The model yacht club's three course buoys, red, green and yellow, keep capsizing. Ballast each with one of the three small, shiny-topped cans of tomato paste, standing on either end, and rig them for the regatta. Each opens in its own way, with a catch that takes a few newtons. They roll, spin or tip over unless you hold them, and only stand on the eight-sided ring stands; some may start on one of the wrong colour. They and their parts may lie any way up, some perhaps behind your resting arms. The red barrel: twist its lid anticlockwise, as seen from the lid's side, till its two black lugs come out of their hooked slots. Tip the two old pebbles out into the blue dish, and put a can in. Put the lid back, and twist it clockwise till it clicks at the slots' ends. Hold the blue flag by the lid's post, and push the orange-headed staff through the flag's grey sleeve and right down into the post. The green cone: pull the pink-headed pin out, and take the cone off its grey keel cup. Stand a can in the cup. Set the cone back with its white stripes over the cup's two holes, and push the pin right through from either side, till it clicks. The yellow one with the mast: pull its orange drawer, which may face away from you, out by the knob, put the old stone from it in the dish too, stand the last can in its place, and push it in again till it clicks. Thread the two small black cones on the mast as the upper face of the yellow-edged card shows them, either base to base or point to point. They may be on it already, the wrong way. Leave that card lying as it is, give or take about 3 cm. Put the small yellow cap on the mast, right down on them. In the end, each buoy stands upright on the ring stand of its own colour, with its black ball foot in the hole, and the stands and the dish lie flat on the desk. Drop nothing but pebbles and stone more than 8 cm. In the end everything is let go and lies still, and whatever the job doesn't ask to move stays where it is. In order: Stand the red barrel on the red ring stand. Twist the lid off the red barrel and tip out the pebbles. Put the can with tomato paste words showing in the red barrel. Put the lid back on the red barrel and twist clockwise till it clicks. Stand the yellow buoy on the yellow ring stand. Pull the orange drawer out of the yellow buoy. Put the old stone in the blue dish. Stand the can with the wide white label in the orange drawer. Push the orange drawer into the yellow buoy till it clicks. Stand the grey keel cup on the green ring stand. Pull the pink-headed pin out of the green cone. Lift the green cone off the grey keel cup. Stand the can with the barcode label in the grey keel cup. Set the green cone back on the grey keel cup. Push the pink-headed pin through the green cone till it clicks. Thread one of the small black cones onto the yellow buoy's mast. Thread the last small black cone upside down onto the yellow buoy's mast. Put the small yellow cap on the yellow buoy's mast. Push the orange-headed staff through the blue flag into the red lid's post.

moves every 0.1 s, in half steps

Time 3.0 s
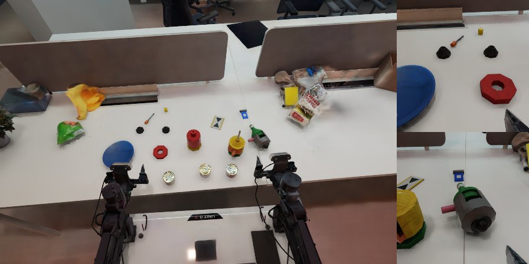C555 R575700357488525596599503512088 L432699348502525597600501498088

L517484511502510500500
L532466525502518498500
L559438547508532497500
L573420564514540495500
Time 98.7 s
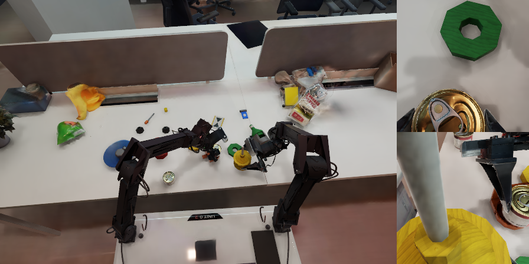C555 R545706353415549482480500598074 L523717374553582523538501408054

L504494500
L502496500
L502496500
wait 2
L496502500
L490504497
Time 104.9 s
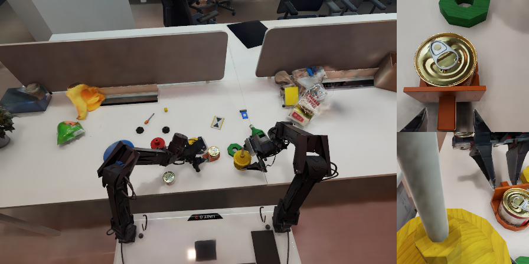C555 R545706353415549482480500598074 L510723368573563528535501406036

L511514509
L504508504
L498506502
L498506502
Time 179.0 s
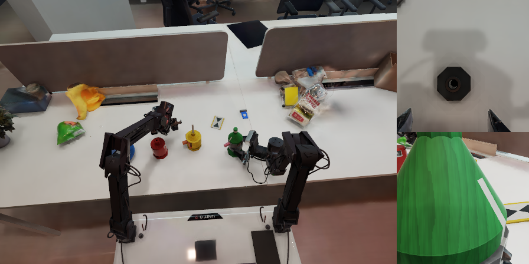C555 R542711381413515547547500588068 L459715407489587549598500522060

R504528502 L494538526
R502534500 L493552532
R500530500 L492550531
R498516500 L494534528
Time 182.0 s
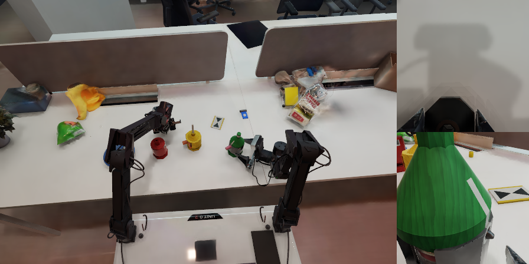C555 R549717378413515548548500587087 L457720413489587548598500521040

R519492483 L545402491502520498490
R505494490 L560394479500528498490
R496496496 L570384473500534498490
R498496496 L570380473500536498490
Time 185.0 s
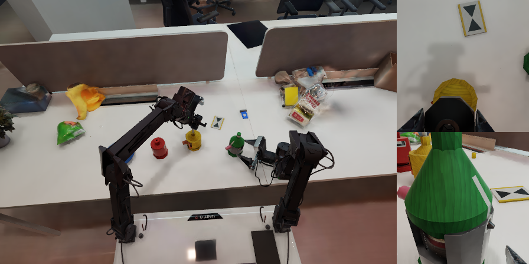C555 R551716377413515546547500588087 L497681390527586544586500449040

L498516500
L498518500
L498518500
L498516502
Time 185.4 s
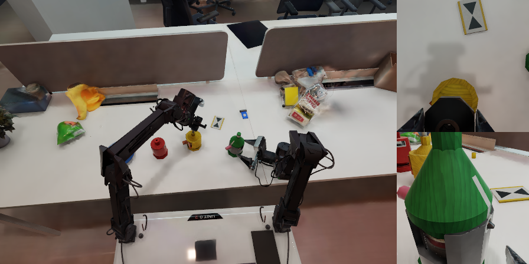C555 R551716377413515546547500588087 L497683389527586544586500449040

L498516502
L498518500
L500518500
L500516500
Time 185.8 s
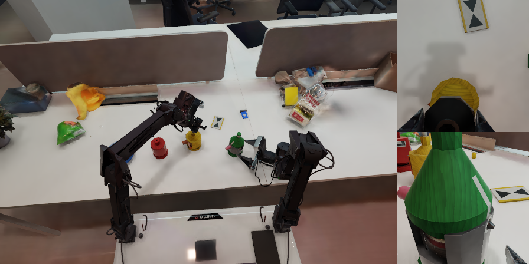C555 R551716377413515546547500588087 L497686390527586544586500449040

L500516500
L498518500
L498516500
L500516500
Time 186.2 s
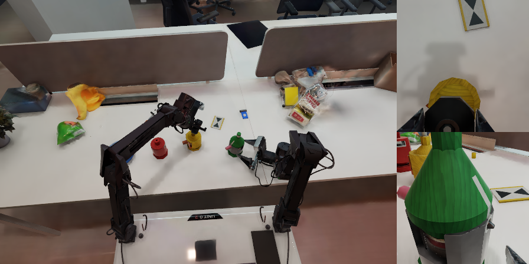C555 R551716377413515546547500588087 L497688389527586544586500449040

L500518502
L498516500
L498518500
L498518500
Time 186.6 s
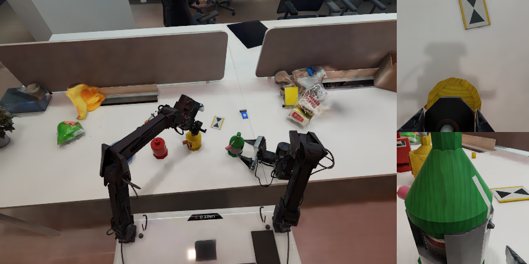C555 R551716377413515546547500588087 L497691389527586544586500449040

L498516502
L500516500
L500518500
L498518500
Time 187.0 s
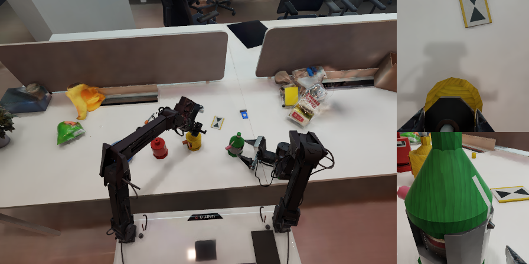C555 R551716377413515546547500588087 L497693390527586544586500449040

L500518500
L500520500
L500518500
L500520500
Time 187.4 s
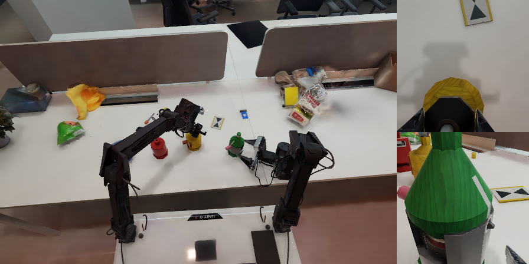C555 R551716377413515546547500588087 L497696390527586544586500449040

L500520500
L498520500
L498514500
L498512500
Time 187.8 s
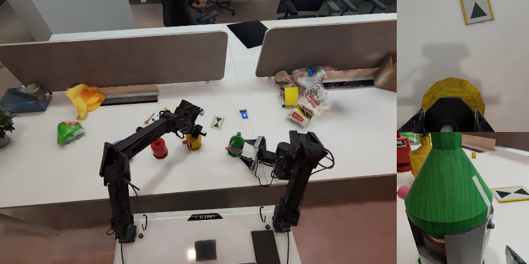C555 R551716377413515546547500588087 L497697390527586544586500449040

L500508500
L500508500
L498508500
L498508500
L500508500
L500506500
L500506498
hold
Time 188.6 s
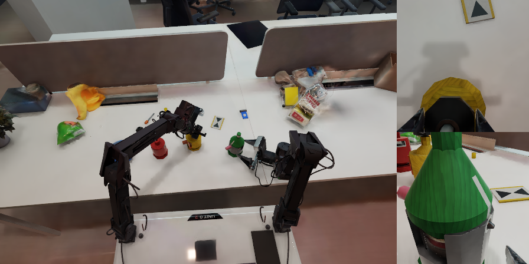C555 R551716377413515546547500588087 L496698390527586544586500449040

hold
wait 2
L500500500500502500521
L500500500500502500521
L500500500500502500518
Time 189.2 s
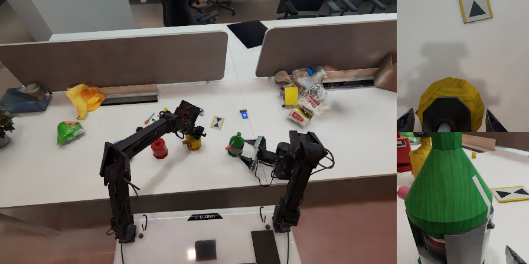C555 R551716377413515546547500588087 L497698389528586544585499448058

hold
hold
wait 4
L491478489
L484456477
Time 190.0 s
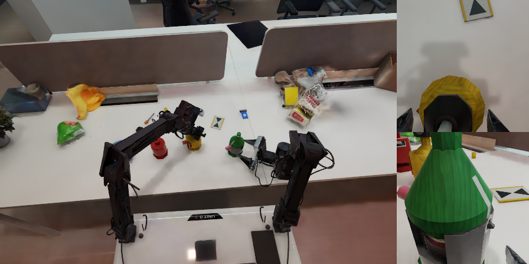C555 R551716377413515546547500588087 L496697388527586543585499448059

L451458482500486500500
L426468496500472498500
L390502515498454500500
L369524528498442502500
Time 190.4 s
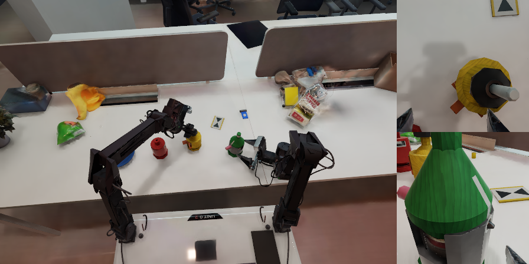C555 R551716377413515546547500588087 L481694388519586547593499464059

L363530535500436500500
L362526539502436498500
L364524539504436498500
L365524537502436500500
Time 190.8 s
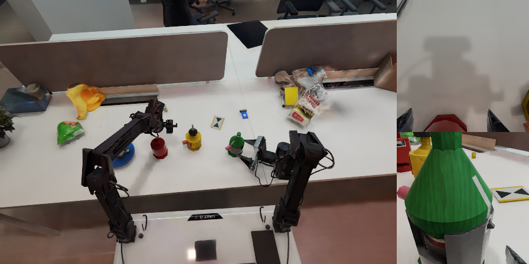C555 R551716377413515546547500588087 L455700396499587550600500503059

L365528535502436500500
L365532535500438500500
L382540541502448500500
L398548544502456500500
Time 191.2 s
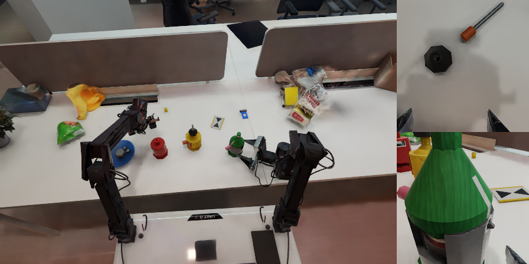C555 R551716377413515546547500588087 L431708402481587545592500538059

L439550537504474500500
L469542532504488500500
L490520521
L495506510
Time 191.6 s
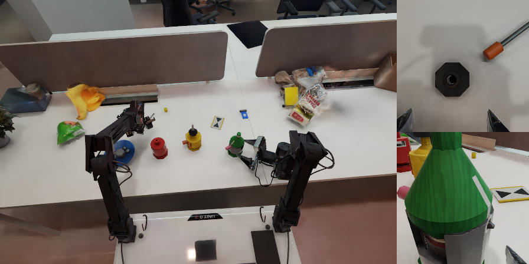C555 R551716377413515546547500588087 L425716407478587544589500545059

L498494506
L498494504
L498494504
L498496502
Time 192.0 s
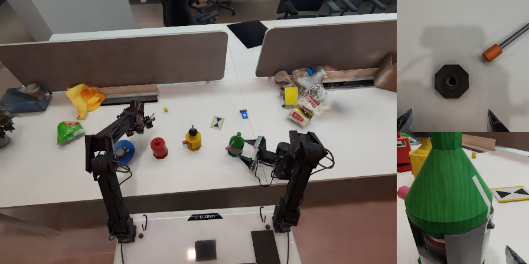C555 R551716377413515546547500588087 L425715407478587545589500545059

hold
hold
hold
L493520511
L486538523
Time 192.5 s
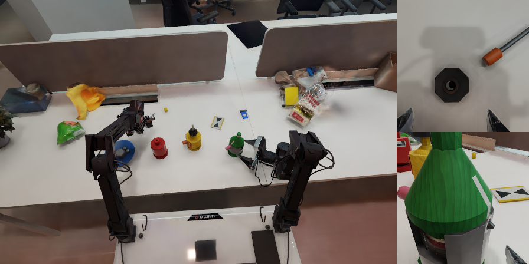C555 R551716377413515546547500588087 L424717409477586545589499546059

L484552529
L488552525
L494538524
L496528520
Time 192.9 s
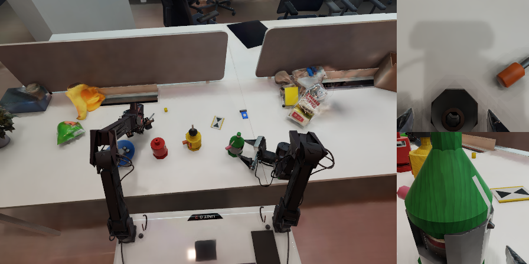C555 R551716377413515546547500588087 L421725412476587544588500547059

L501514512
L506506504
L504502500
L504502500
L504502500
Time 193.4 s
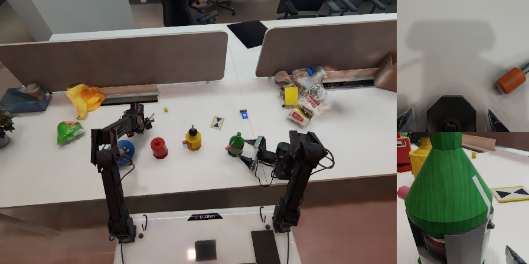C555 R551716377413515546547500588087 L421727414476586545588500547059

L506502500
L504502500500502500460
L502502500500500500460
L500502500500500500460
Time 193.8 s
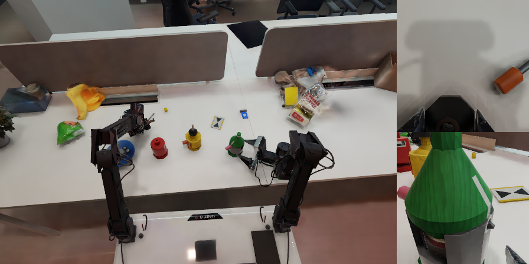C555 R551716377413515546547500588087 L421727414477586545589500546040

L500502498500500500461
L500502498500500500461
L500502498500500500461
hold
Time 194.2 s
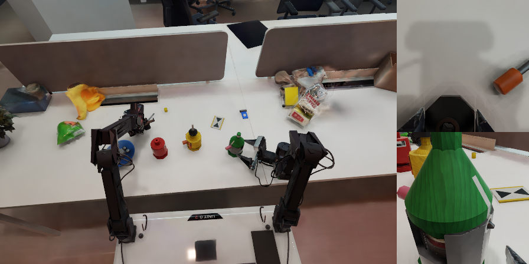C555 R551716377413515546547500588087 L421727414477586545589499546040

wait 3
R498470502 L500478498
R496440502502500498500 L502454498
R475408508508496497500 L530438498502508496490
R457394515510492497500 L558430507511516491490
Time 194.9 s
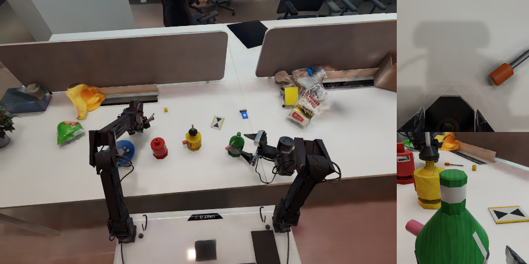C555 R548702378412513545544494589087 L424721413479587545590498544040

R440384521516490495500 L602432508516528481490
R436384525516490495500 L628432508516536477490
R433388535518490495500 L640428507518540473490
R430392543518490495500 L642426507520540474490
